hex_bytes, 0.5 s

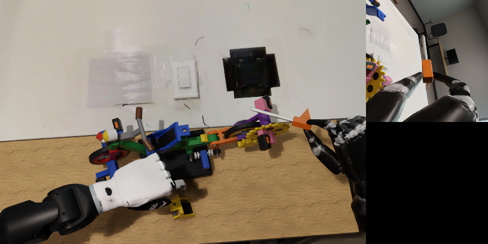R 227 785 289, -76 13 63, 13 -93 35, 14, tips 14 92 167, 13 125 187, 6 91 124, -8 97 116, -31 110 118. L -15 896 182, 55 84 -1, 75 -48 45, 30, tips -12 95 163, -12 148 170, -3 110 116, 11 112 111, 35 114 109. Camera 1118, 0 94 35, 100 0 0

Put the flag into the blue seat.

8867AF8667A47EE654FFF8008008008008008008008008008008008008008008007D77F87C875169F7089C8800800800800800800800800800800800800800800800
